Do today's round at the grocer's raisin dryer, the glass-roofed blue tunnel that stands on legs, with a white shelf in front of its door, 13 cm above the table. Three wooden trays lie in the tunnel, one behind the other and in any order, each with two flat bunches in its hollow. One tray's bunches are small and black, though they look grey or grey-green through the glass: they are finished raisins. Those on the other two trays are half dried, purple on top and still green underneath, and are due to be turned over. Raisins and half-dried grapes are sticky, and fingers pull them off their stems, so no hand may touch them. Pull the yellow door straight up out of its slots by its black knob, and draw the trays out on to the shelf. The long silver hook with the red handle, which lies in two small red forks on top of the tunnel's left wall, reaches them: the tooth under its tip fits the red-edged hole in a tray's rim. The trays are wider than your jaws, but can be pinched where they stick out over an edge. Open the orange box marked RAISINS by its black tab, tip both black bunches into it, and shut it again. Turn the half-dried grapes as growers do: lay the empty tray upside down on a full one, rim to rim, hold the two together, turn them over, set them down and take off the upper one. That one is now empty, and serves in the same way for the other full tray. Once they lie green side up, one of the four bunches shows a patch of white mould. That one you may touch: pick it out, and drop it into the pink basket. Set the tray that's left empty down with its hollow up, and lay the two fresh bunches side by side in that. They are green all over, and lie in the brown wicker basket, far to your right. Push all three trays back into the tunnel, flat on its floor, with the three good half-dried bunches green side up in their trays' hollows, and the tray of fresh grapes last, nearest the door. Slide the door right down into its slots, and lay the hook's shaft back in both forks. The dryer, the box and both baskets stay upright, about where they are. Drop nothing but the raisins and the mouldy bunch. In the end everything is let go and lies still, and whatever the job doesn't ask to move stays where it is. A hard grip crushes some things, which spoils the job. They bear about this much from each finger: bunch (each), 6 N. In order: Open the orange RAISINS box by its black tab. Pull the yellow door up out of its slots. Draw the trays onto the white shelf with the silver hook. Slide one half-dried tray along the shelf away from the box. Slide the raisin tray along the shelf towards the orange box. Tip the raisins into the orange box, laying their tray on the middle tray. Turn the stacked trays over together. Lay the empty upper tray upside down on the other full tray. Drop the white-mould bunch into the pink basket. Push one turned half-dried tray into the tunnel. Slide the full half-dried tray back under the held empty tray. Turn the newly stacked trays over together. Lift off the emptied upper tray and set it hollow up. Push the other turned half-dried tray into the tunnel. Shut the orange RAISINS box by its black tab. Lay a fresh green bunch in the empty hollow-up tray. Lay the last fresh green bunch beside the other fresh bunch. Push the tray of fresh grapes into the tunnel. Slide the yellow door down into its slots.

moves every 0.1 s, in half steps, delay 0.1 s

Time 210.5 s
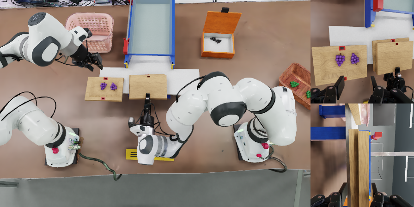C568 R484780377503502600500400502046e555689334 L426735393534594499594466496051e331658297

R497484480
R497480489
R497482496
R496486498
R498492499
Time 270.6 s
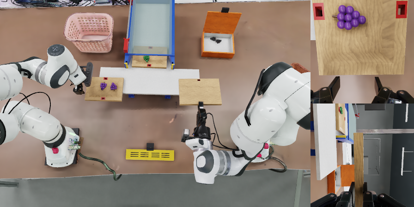C568 R549752355503501600500400501017e598652320 L395784392500600500495500400066e352649304

hold
L507500499
L517500498
L530500500
L538502500
L546502503
L555504503
L564506503
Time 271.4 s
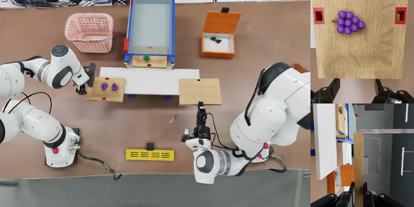C568 R549752355503501600500400501017e598652320 L399784391499600501495501400066e353648306

L573506504
L577508505
L579508506
L579508506
L579508506
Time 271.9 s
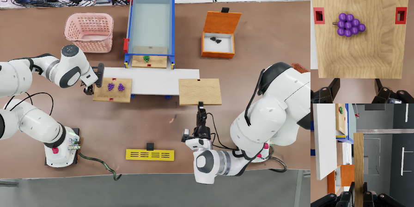C568 R549752355503501600500400501017e598652320 L409784391498600501495501400066e356647311

L581510506
L581510506
L581510506498498495500
L581510506498498495500
L581510506498498495500
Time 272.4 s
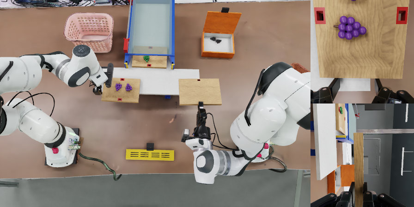C568 R549752355503501600500400501017e598652320 L421784391498600501494501400066e361645317

L581508506498498495500
L583508507497498494500
L583510507497498494500
L583510507497498494500
L581510506497498496500
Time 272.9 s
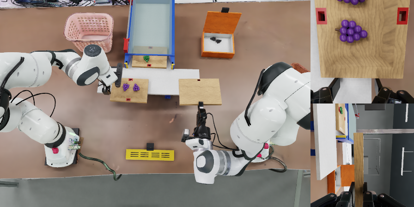C568 R549752355503501600500400501017e598652320 L433784391498600501494501400066e366645323

L582510504
L582510504
L579510505
L578512508
L575510509
